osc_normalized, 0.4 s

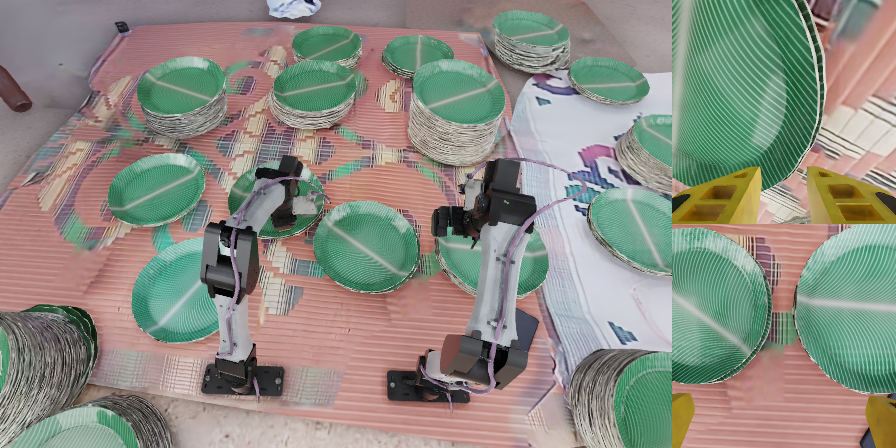R 285 -279 299, 46 1 -89, -3 -100 -2, 94. L 423 172 114, 24 15 -96, -91 -31 -28, 25. Camera -185 -5 982, 57 2 -82, 3 -100 0

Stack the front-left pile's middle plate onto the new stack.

[0.000, 0.000, 0.000, 0.000, 0.000, 0.000, -1.00, -0.053, 0.226, -0.018, -0.051, 0.027, -0.399, 0.41]
